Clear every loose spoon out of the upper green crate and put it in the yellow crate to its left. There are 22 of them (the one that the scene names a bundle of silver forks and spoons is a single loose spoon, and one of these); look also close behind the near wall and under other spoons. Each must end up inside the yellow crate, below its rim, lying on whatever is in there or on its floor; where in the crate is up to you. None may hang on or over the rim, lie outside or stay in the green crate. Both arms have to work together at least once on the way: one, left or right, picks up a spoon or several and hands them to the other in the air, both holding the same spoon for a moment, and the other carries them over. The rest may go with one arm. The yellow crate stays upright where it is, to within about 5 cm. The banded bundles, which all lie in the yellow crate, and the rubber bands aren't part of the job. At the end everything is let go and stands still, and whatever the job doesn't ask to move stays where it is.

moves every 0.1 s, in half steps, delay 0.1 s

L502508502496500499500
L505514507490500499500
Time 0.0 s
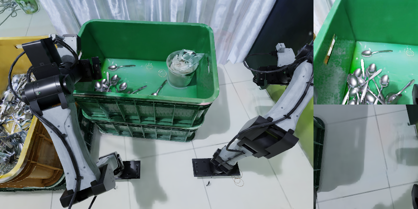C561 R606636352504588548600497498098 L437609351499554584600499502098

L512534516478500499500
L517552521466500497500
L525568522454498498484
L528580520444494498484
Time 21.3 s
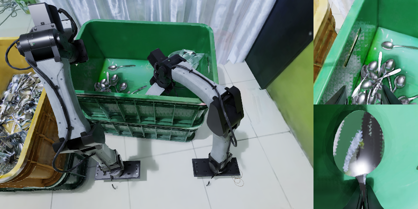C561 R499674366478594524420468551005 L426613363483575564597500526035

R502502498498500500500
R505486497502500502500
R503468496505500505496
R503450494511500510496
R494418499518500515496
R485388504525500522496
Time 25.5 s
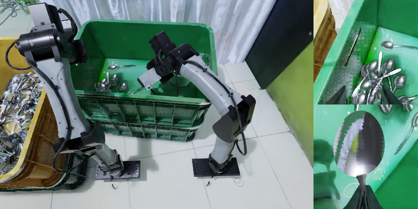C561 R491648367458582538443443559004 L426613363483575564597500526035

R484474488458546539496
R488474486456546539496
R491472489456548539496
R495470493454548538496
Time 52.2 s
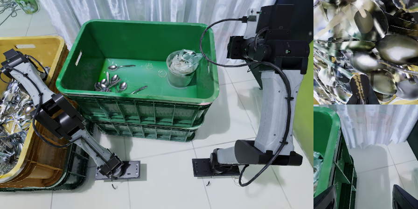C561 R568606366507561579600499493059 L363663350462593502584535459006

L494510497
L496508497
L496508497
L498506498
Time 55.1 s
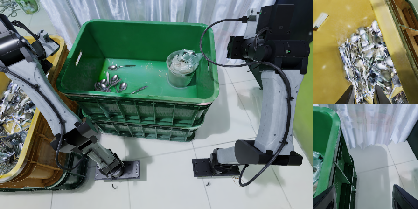C561 R568606366507561579600499493059 L394613354460575553572562468022

L652514512496520487500
L640544513486518486500
L629558513482516485500
L620574510478514485500
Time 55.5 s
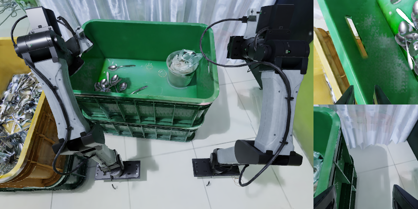C561 R568606366507561579600499493059 L422617360476580555569554452022

L616578510478514487500
L612580507478514487500
L612580509480514487500
L608586511480514487500
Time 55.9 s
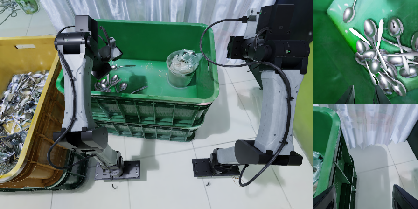C561 R568606366507561579600499493059 L443633362489590541565538435022

L605594516478516487500
L593594517476514487500
L583590515478514487500
L563578509482512487500
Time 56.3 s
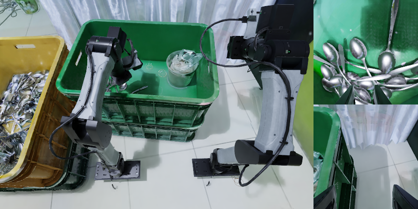C561 R568606366507561579600499493059 L460649362496596526559524423022

L548568504484512488500
L530548504489510488500
L522534505493510491500
L514516502497508492500
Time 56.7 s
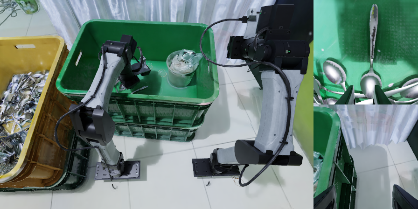C561 R568606366507561579600499493059 L466661363500599516557513419022

L510506501499508494500
L508500499501506496500
L506500499501506496500
L504500499
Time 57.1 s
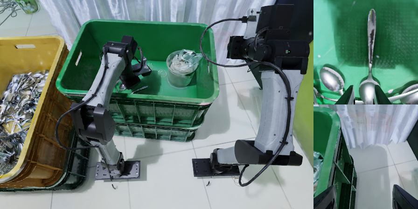C561 R568606366507561579600499493059 L467662364502599515556512418022

L504500499
hold
hold
hold
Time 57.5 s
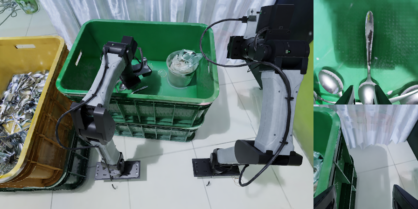C561 R568606366507561579600499493059 L468662364504599515554511417022

hold
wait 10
L500514498494500501500
L500532498487500504500
L500552498481500506500
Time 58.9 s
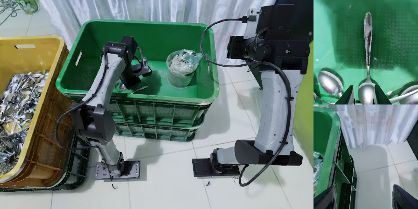C561 R568606366507561579600499493059 L468663363504599515554510416022

L498566500477498507500
L498562502479498505500
L497554504481498506500
L499542504485498504500
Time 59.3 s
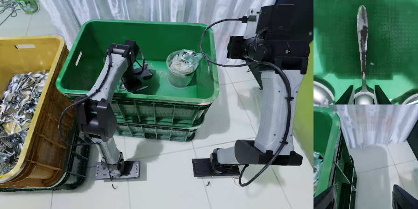C561 R568606366507561579600499493059 L468669363502600507554504416022

L499536504487500504500
L500536502487500504500
L500536502487500504500
L498536502487498504500
